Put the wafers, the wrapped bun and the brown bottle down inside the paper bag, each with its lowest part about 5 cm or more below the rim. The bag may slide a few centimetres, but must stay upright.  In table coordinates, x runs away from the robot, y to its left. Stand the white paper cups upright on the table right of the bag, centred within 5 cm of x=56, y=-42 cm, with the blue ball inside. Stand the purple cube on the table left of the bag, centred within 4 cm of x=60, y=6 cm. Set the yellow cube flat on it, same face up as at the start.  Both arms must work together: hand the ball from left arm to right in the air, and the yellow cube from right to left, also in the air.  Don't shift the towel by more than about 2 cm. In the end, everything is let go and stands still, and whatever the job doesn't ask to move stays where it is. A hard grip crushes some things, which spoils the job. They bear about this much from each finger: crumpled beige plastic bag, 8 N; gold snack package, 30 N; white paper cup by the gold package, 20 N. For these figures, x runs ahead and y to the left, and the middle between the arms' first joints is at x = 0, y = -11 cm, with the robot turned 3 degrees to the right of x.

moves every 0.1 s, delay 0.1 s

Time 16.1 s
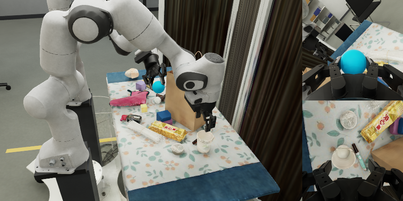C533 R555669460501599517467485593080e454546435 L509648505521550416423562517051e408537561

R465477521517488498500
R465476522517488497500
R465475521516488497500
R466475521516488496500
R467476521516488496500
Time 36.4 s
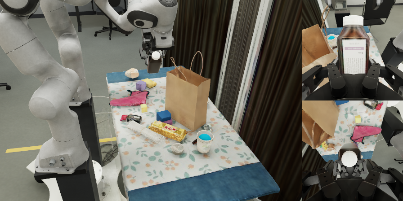C533 R506612521491581558401499485072e398538454 L504634536511559420401499485057e396536563

R501499501
R501498501
R501498501
R501498501
R501498501
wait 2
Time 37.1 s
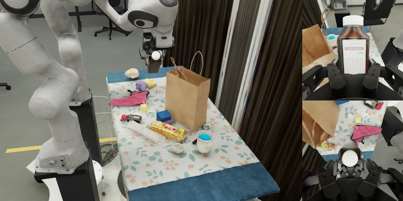C533 R506611522491581558401499485072e399538454 L504634536511559420401499485057e396536563

hold
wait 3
R502511504501499498500
R504521508501499497500
R503528513501499497500
R499534517
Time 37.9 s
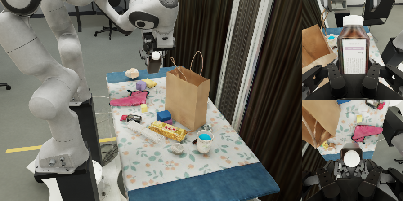C533 R508613523491581558401501484072e400538454 L504634536511559420401499486057e396536563

R495534518
R494533518
R494523512500499499500
R494515506
R495509502
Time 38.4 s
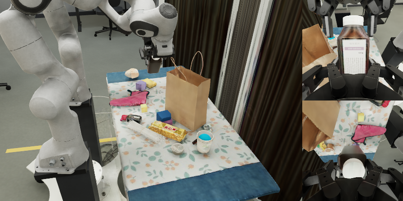C533 R507623529490581558402500482072e405537454 L505634536512559420401500485057e396536563

R496506500500500499500
R496505500
R495505500
R495505500
R495505499
R495505499500501499460
R495505499500501499460
R496505499500501499460
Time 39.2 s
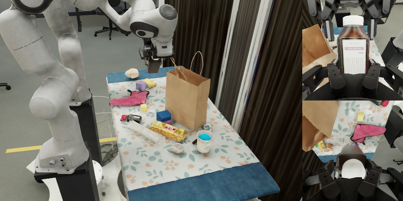C533 R506624530489580559402500482064e406537454 L505634536512560421401500485057e396536563

R498504498500501499460 L497498497
R499503498500501498460 L498497497
R499502498500501498460 L499496497
R500502498 L499496497
R500502498 L499496497
R500502498 L499496497498501500517
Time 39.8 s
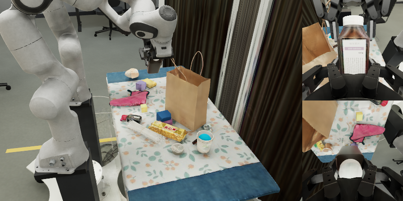C533 R505624530488580559402499482057e406537454 L504635537513560421401500484057e396536563

R500502498 L499496497498501500517
R500502498 L499496497498501500517
R500502498 L500497497499501500513
R499501498 L504500502
L504502503
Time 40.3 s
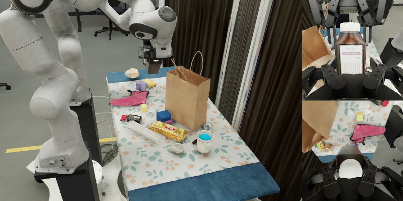C533 R505625530489580559402500482057e405537454 L503633535510558419401499487074e396536563

R499485490499500500490 L502498508
R498472483 L499494513500499500500
R497460475499500502490 L496489518499500501500
R497465477498500503490 L496491516
R500461479495505505490 L494493522502502501500
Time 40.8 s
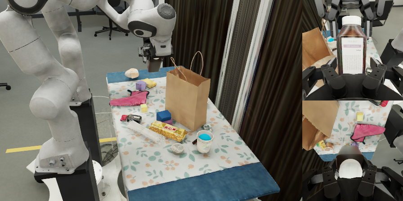C533 R505620527490579560402501482057e402537454 L503630537511557418401500486074e395536563

R503458483491510507490 L493496528505503501500
R503462487490511508490 L493498527505503501500
R511468487488514509490 L493507531508505499500
R519476485486517510490 L492517533511507498500
R527485486485520511490 L493527536515508497500
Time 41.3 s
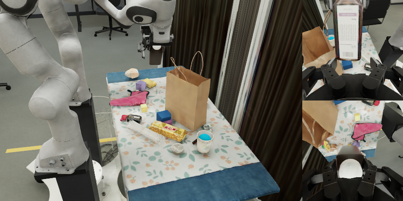C533 R507607523494583556400496496057e397538454 L501628545509560420401501489074e394536564

R532489489485522512490 L496533539517508496500
R535493493485522513490 L498536538518509495500
R539495496485522514490 L497539536517510495500
R541495498486522514490 L495542533516511496500
R543495499486522513490 L494544532516512497500
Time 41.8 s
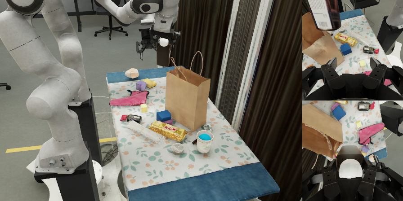C533 R516604520499591542404487526057e403538457 L499636556506573432400508501074e394536564

R544494499487523513490 L494545532516512497500
R545493499487523513490 L494544532516512497500
R544493499487523513490 L493543532516512497500
R545492498487523513490 L493543531516512498500
R545492498488524513490 L492542531516513498500
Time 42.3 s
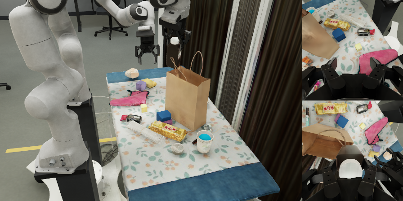C533 R529604521498597526418484554057e420537455 L496648566501584446402512516074e396536565

R546492497488525513490 L493542530516513497500
R538493497492518510490 L493542530516513497500
R529495497496511507490 L493542530516513497500
R521497496498506504490 L492541530515513498500
R514497493498505502490 L492541530515513497500
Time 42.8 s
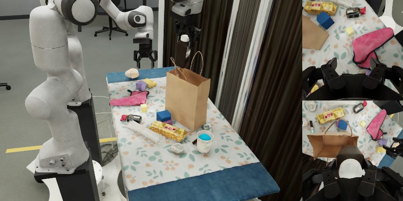C533 R539603523493598518432482571057e440540450 L492659575499592462406512532074e399536566

R510496491497504501490 L492541530515513497500
R508496491496504501490 L492541530516513497500
R509496491496504501490 L492540529516513498500
R509497490496504501490 L493540528515513497500
R509498490496503501490 L494538526514513497500
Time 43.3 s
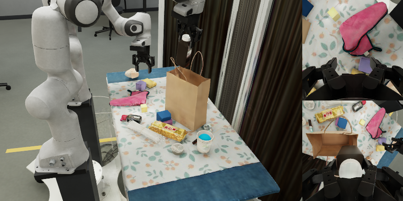C533 R540602524493598519433482572057e442541449 L489671585499598479412509546074e402536567

R508498492497503501490 L494535524513512498500
R506500495 L495531520511511498500
R504501498 L496527516509509499500
R502501500 L497523513507508499500
L497521510506507500500
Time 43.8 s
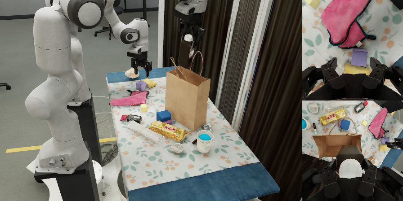C533 R543602521493598516436483575057e444542449 L486679592500600493418504556074e406537568

R498499502 L498519509505506500500
R498499501 L498518508505505500500
L499518508504504500500
L498518507504504500500
R500500498 L499517506504503500500
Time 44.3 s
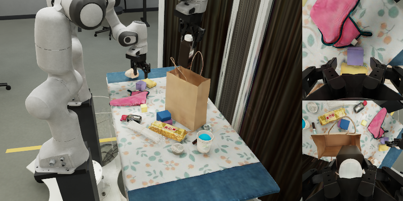C533 R543602522493598516435483574057e445542449 L484683595500600497421502561074e408537570

R500500498 L500515504503502500500
R499500498 L502512503
R499500498 L502511503
L503510503
L503510503
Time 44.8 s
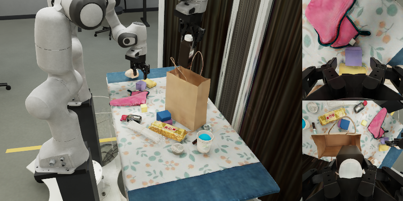C533 R543602522493598516435483574057e445542449 L483684596500600499422500563074e409538570

L502510501
L502508500
L502504499
hold
L502498501
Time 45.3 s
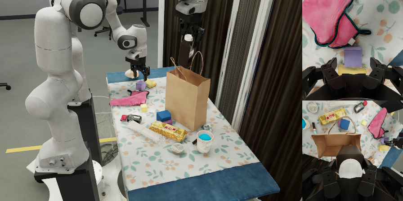C533 R543601522493598516435483574057e445542449 L483687596500600500422500563074e412538572

L502496501
R499501498 L502497501
R499502499 L501497501
L499498500
L498499500
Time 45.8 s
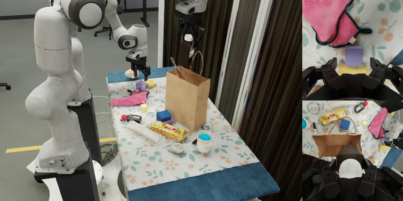C533 R543601521493599516436484575057e444542449 L484687596500600500422500563074e412538572

L498499500
L498499500
L498499500
L498499500
L498499500
L498499500
hold
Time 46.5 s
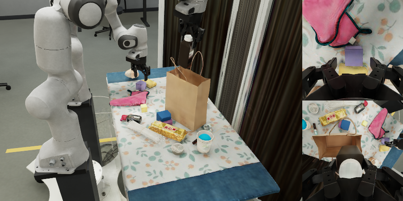C533 R542602521493599515436484575057e444542449 L484687596500600500422500563074e412538572

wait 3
R502514501502499499490 L502511502
R504529501502498499490 L504523503501501498500
R505542500503498499490 L506534504
R502549499 L505539503
R501551500 L502540501
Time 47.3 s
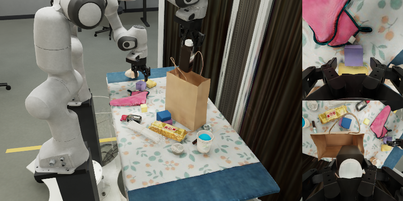C533 R544609521495598517435484574057e444542449 L485690597501600501423500564074e415539573

R499551501 L501537501
R499536503 L503527502
R500536505 L505519502499499500500
R501538506 L506512502
R503545507 L506509502
